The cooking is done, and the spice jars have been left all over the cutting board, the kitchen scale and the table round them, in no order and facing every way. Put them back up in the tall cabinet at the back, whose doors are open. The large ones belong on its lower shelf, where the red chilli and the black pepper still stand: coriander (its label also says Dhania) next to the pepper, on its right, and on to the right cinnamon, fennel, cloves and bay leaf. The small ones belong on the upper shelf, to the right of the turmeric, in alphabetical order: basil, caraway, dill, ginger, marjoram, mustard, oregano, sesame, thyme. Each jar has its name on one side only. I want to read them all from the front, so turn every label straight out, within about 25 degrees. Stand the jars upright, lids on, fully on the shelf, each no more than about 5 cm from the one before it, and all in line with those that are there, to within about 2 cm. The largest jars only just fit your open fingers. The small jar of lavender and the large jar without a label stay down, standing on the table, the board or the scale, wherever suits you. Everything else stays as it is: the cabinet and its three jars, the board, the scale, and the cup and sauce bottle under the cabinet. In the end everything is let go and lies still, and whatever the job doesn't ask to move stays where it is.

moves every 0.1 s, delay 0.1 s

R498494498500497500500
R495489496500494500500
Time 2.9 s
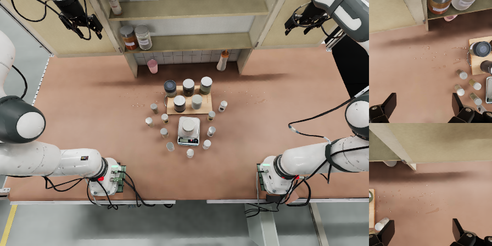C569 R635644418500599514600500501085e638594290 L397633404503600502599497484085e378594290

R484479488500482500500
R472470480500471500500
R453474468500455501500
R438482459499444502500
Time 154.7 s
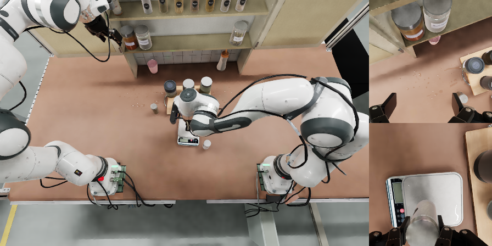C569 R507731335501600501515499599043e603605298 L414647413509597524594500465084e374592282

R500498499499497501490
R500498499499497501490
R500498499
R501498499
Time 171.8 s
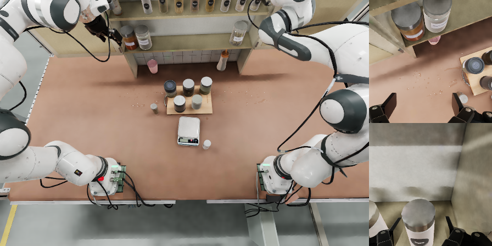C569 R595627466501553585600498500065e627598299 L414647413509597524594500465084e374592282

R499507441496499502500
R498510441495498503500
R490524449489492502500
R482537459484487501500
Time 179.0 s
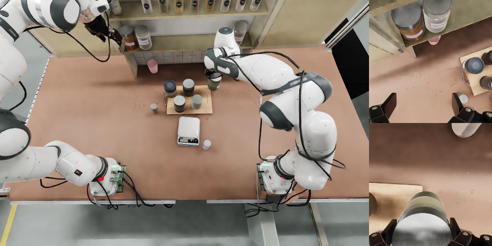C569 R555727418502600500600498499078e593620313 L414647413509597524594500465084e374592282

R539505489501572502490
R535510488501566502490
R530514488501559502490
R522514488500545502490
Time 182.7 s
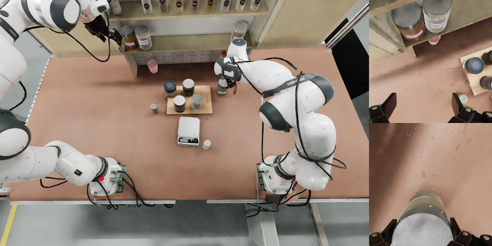C569 R572741415502600499547498412078e592619312 L414647413509597524594500465084e374592282

R496508507
R496506506
R495505506
R495505506500500503514
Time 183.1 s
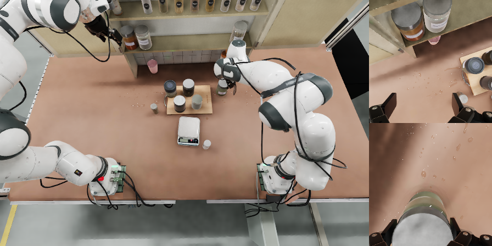C569 R572742415503600500547498412078e592620312 L414647413509597524594500465084e374592282

R495505506500500503506
R495504506500500503506
R496503506
R497500504
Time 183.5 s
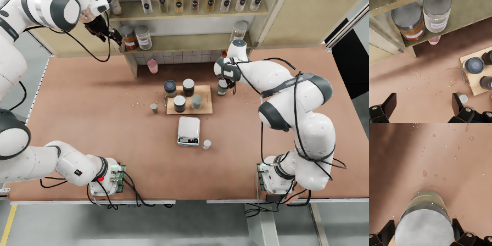C569 R571742416501600500547499412084e592620312 L414647413509597524594500465084e374592282

R499496501
R499488498
R500481495
R502472493
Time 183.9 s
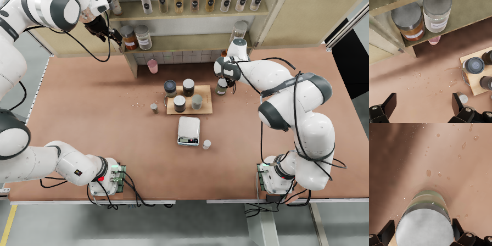C569 R571741418500600501547501412084e592620312 L414647413509597524594500465084e374592282

R504465490
R504462486502494494500
R505462482505487488500
R503471477511482479500
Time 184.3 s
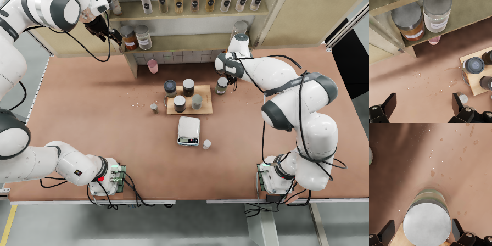C569 R570733419500600503550502414084e593617310 L414647413509597524594500465084e374592282

R503481472516479473500
R503489470523478470500
R503494469526478470500
R505497468529478473500
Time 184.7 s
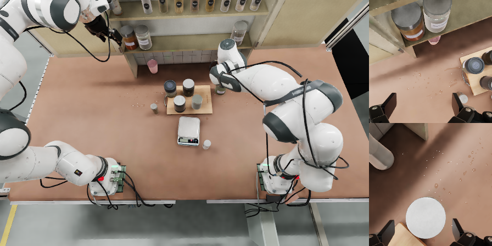C569 R568726416523594523569501427084e590614298 L414647413509597524594500465084e374592282

R507498471530478474500
R509499474533477476500
R509499477535477477500
R509498480536477480500
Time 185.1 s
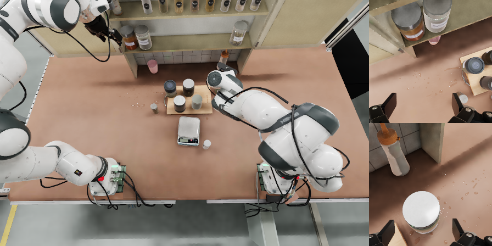C569 R566726408534576555584501447084e581618277 L414647413509597524594500465084e374592282

R509495483536477482500
R508494485531477487500
R507494486526476490500
R508494487518481494500
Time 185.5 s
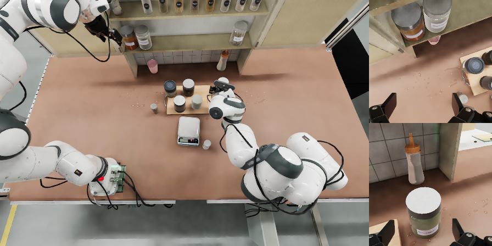C569 R565730401526552581595501469084e568639254 L414647413509597524594500465084e374592282

R509495488512486497500
R509493491506492499500
R507493491503496500500
R507493491
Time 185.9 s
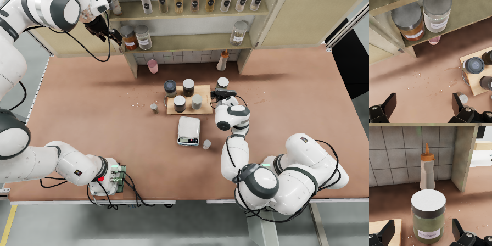C569 R565731400515540590599498484084e564658244 L414647413509597524594500465084e374592282

R508493491
R508493491
R508493491
R508493491
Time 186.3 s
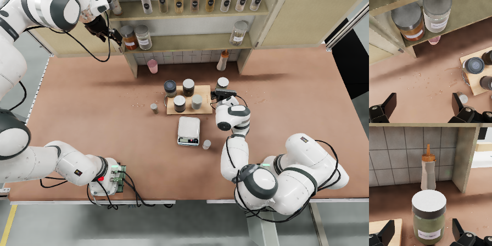C569 R565731400514540591599498485084e564660244 L414647413509597524594500465084e374592282

R506495492
R504497494
R502500497
hold
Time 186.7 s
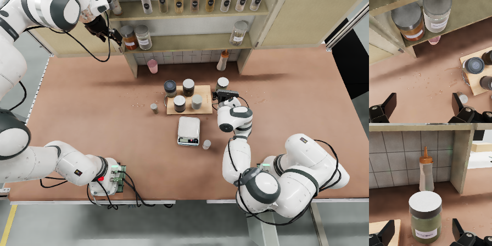C569 R567729398514539591599500485084e565659241 L414647413509597524594500465084e374592282

R499502502
R499501502
R499501502
R498502502
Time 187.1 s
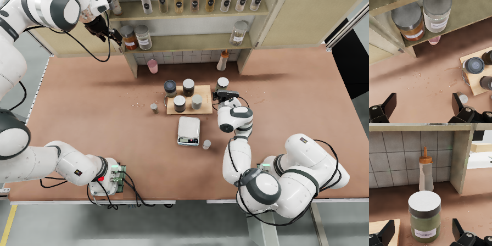C569 R567729397514539591599499485084e565659241 L414647413509597524594500465084e374592282

R498502502
R498502502
R498502502
R498502502
R498502502
R498501501
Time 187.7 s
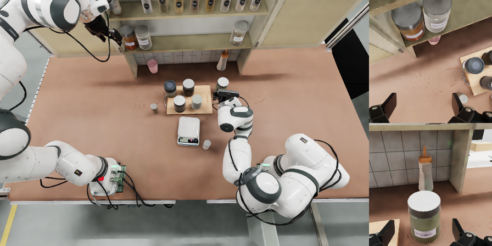C569 R567729398514540591599500485084e565658241 L414647413509597524594500465084e374592282

R498501501
hold
hold
hold
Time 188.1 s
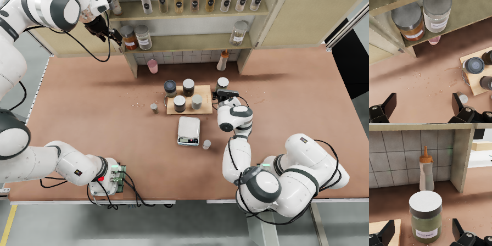C569 R566729398514540591599500485084e565658242 L414647413509597524594500465084e374592282

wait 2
R500505508
R499509516
R499514532
R500517545
